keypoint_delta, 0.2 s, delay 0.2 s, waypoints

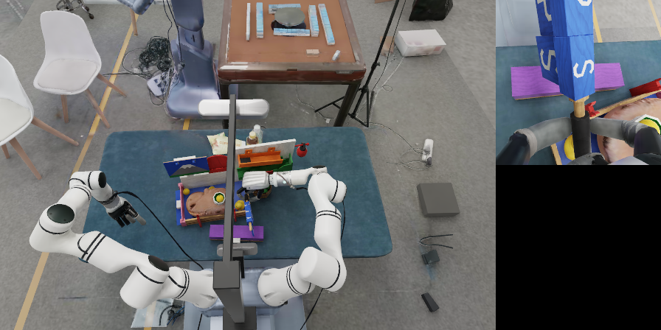R -6 1100 503, -32 80 -50, -95 -27 18, 15, tips 3 100 116, -12 115 149, -15 79 83, -30 81 74, -49 81 77. L -408 1073 397, 83 50 -25, -41 85 33, 51, tips 7 86 130, 26 130 147, 27 71 84, 38 80 72, 51 86 60. Camera 1290, 0 85 52, 100 0 0

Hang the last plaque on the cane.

R447485481540514520566526503t500500500i500499500r500500500l500500500 L500501501498504500502492496t500501499i500499500m500500500r500500500
